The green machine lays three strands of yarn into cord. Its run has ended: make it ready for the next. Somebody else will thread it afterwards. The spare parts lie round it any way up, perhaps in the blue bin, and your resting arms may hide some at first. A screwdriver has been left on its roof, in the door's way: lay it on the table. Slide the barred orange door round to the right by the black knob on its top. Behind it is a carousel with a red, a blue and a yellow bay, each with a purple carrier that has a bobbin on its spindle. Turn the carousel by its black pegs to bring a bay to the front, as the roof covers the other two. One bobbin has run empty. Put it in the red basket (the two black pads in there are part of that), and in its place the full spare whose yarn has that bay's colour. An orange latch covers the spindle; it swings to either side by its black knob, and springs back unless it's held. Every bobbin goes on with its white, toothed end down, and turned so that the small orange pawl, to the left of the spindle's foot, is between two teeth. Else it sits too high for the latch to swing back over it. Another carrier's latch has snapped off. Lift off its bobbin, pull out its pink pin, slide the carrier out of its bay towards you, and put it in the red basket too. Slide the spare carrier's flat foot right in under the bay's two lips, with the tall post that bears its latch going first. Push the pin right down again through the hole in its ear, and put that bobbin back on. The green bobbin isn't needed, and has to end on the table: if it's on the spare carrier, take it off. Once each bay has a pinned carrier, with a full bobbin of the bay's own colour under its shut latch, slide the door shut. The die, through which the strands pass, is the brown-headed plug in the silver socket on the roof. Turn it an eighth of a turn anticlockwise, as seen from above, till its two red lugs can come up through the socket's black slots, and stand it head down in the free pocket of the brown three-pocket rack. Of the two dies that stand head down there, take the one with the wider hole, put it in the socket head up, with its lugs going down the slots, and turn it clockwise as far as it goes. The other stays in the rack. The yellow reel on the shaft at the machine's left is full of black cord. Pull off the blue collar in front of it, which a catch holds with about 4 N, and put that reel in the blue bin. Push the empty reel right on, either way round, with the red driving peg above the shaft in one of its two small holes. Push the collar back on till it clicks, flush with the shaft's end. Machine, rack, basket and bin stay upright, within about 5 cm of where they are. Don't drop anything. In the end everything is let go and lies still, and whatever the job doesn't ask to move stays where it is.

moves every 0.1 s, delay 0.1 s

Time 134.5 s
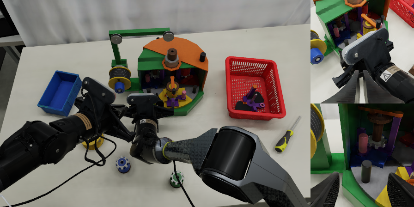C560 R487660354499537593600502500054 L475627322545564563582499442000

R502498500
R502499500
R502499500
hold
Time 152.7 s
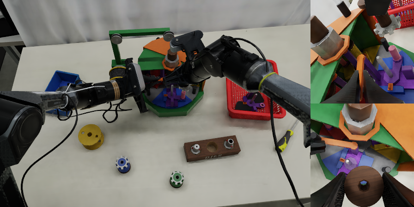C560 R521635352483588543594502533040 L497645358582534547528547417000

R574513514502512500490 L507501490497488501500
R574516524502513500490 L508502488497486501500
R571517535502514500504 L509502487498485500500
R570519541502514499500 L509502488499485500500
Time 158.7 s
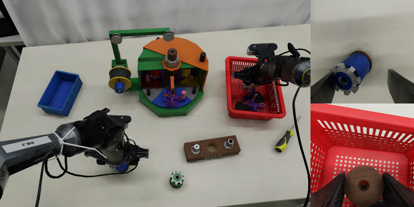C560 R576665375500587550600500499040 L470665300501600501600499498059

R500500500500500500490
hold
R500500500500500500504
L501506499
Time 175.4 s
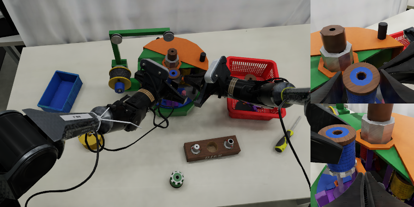C560 R517646360419534548551500586000 L508638358553532578583498444039

L499508498
L500508498
L500507498
L500507498
L500506498
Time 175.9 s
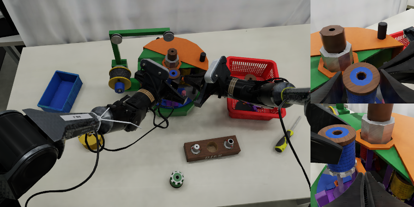C560 R517646360419534548551500586000 L508638358553532578583499444039

L499505499
L500505499
L500504499
L499504499
L499504499
L500504499
L500504499
L499504499
L500504499
L500504499
L500504499
L500504499
L499501499
L500498498
L500495498
L500492498
L500489498
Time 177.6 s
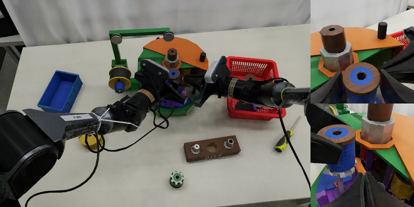C560 R517646360419534548551500586000 L508638358553532578583499444039

L500487498
L501487499
L501483502
L501478504504500497490
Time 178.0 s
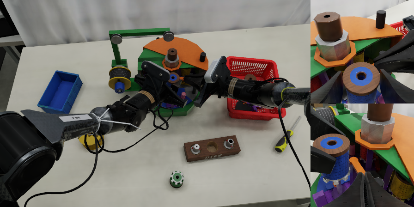C560 R517646360419534548551500586000 L508641356552539576583499444039

L501477505504500496490
L501477505505500497490
L501477505505500497490
L501478504504500497490
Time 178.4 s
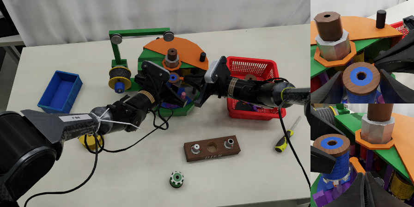C560 R517646360419534548551500586000 L508641356552539576583499444039

L501480504504500497490
L500482503504500497490
L500483503504500497490
L501486503504500497490
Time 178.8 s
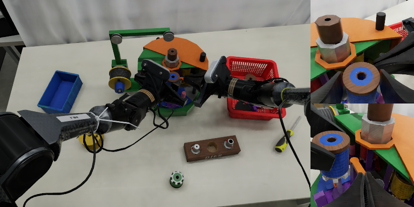C560 R517646360419534548551500586000 L508639356553539576582498443039

L501493503503499498490
L501495503
L500496503
L500497503
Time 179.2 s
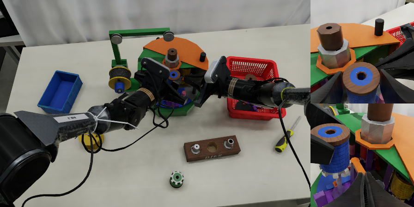C560 R517646360419534548551500586000 L508637356553537576582498443039

L500498502
hold
hold
hold
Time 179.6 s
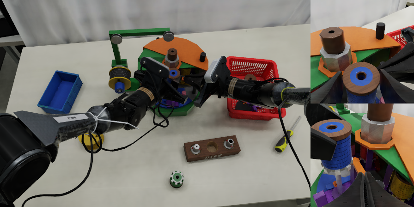C560 R517646360419534548551500586000 L508636357553535577583498444039

hold
L500501499498500500490
L500501497496499501490
L500504498496499501490
L500506497
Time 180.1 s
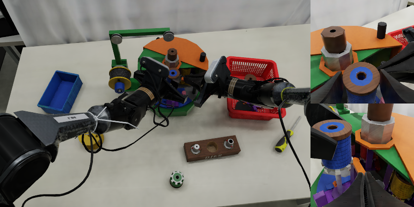C560 R517646360419534548551500586000 L507637357552537577584498445039

L501505497
L502507497
L502506497
L502505497
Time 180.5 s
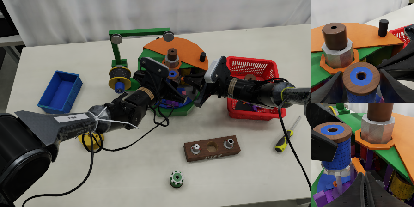C560 R517646360419534548551500586000 L507638357551538577584497445039

L502503497
L501502497
L501503497
L501503498
L501502498
L500502498
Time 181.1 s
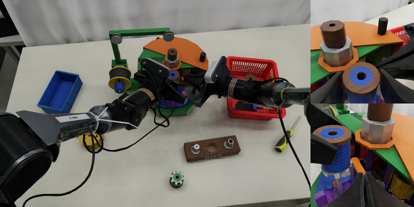C560 R517646360419534548551500586000 L508638357552538577584497445039

L500502499
hold
hold
hold
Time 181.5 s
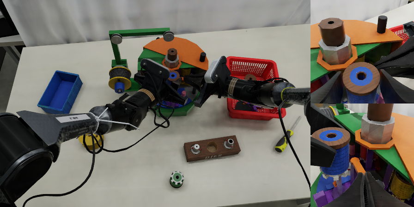C560 R517646360419534548551500586000 L508639357552538577584497445039

L500501500
L500502500
L500504500
L500505500
L500507500
L500507500
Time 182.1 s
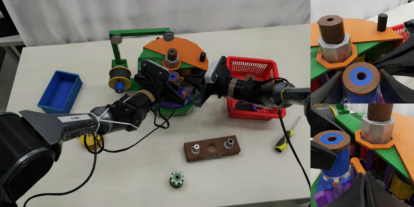C560 R517646360419534548551500586000 L508640357552538577584497445039

L500510500
L499514499
L499517499
L499519499
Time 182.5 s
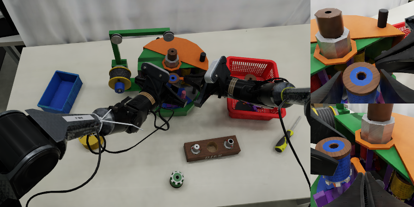C560 R517646360419534548551500586000 L508643357552537577584497445039

L499520499
L499520499
L499518499
L499517499
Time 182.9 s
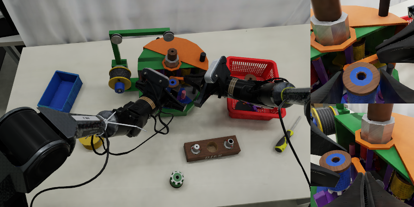C560 R517646360419534548551500586000 L508649357552537577584497445039

L499515499
L500514500
L499510500
L499506499
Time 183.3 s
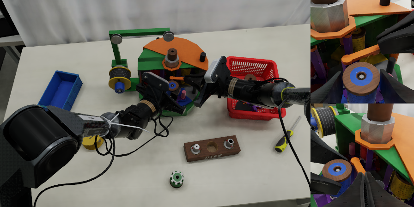C560 R517646360419534548551500586000 L508652357552538577584497445039

L499503499
L499503499
L499502500
L499502499
L499502499
L499502500
L499502500
L499502500
L499502500
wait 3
L500501499500500500515
L500501499500500500515
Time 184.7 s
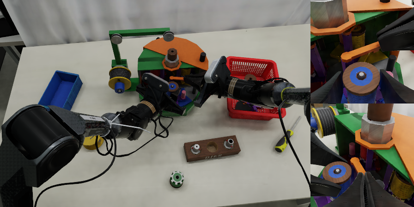C560 R517646360419534548551500586000 L508653357552538577584497445041

L500501500500500500510
L501498501
L501497501
L501497501
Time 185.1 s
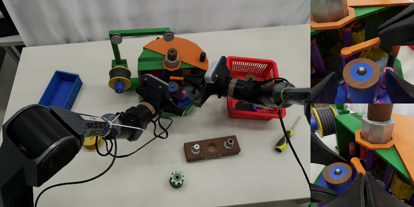C560 R517646360419534548551500586000 L508654356551539576584497445053

L501497501
L501497501
L496494495
L492491489
L480488479
L471486471
R498499494501503500500 L471488474501498499500
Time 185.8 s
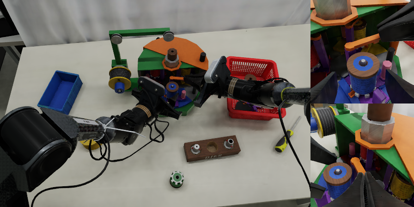C560 R517646360419534548551500586000 L504652352551539576584497445053

R496499487501505500500 L475490480
R494499484501508500500 L467487490501495499500
R494498485501510500500 L455484495501492500500
R492498487501513500500 L444479506500487500500
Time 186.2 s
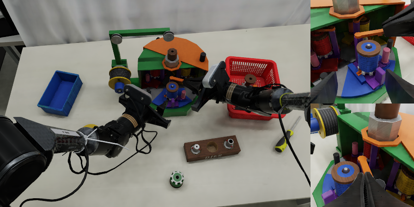C560 R516647357422534552555501583000 L494649344550539578585497447053

R491498487501515500500 L439476514500485500500
R489497487501516500500 L449481514500487500500
R488497488500516500500 L462489509499490501500
R485497489500516500500 L479497503498495501500
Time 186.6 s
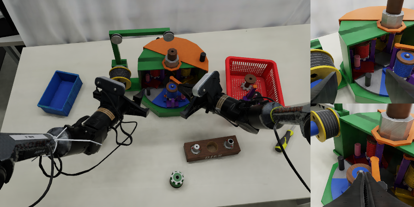C560 R511647352430533564568500574000 L477640348539536585592497460053

R483497490500515500500 L489501500498497501500
R482497493501514500500 L494503498
R481497495500514500500 L496503498
R488495491500511500500 L496503498
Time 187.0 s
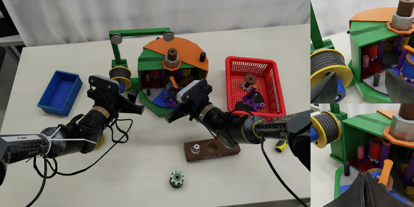C560 R504647349443533575580500560000 L474640349536537586593496463053

R495493488500508500500 L497502498
R510485484498505498500 L497502499
R522477480495503495500 L498501499
R524476492489502492500
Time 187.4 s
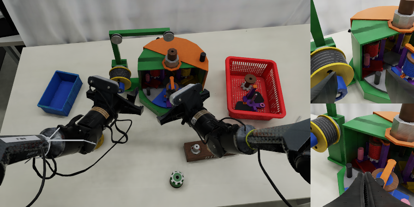C560 R504644346450535579584500554000 L474640348535537586593497463053

R522480506484501490500
R522483524479501488500
R523483535477501487500
R533480534475500486500
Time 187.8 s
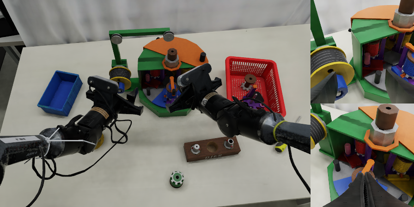C560 R512637351457554572586502551000 L474640348535538586593497463053

R542478529475500484500
R546487527475499484500
R547493528475499484500
R536503524481499487500
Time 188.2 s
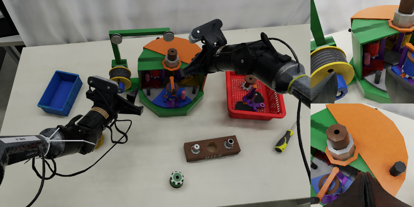C560 R524628364467576556587502548000 L474640348535538586593497463053

R524509519486499491500
R512509509493499494500
R506506503496498496500
R503503500499498498500
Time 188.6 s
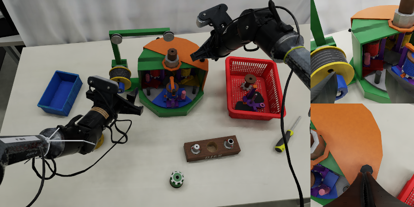C560 R531630371474586544588502548000 L474640348535538586593497463053

R503501500
R502500500
R502501499
hold
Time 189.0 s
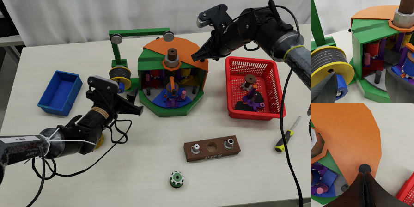C560 R531630371474586543587501549000 L474640348535538586593497463053

hold
R501501499500500499536
R501500499500500499536
R501500499500500499525
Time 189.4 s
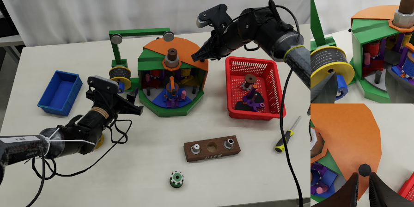C560 R531630371474586543587501550021 L473640348535538586593497463053

R500501499499500500506
hold
hold
hold
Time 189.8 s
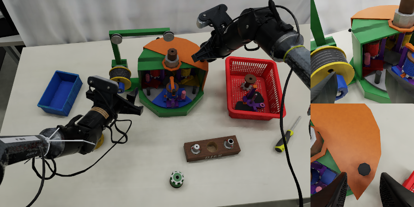C560 R532630371475587543587500550036 L473640348535538586593497463053

R499507504
R497515509500501499500
R495521512
R493522515
R494513512
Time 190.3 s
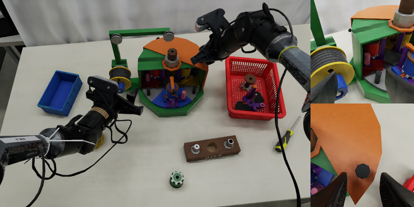C560 R532637373477588541587500549036 L473640348535538586593497463053

R495504509
R496498506503499501500
R496496505503499501500
R496496505503500501500
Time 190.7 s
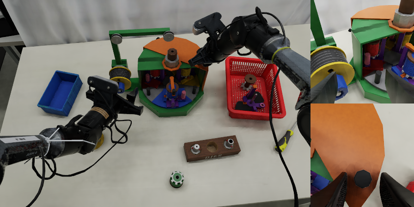C560 R531639373477588541587500549036 L473640348535538586593497463053

R496496505
R497497504
R498498503
R499499501
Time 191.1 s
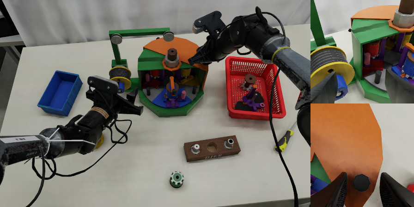C560 R531638375476587543587500549036 L473640348535538586593497463053

R499500500
hold
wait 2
R500501500500500500477
R500500500500500500477
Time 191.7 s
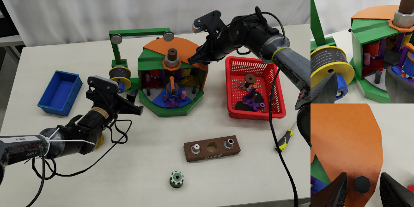C560 R530638375476587543587500549030 L473640348535538586593497463053

R500501500500500500489
hold
hold
hold
R501500500500500500506
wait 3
R501501492
R500501483
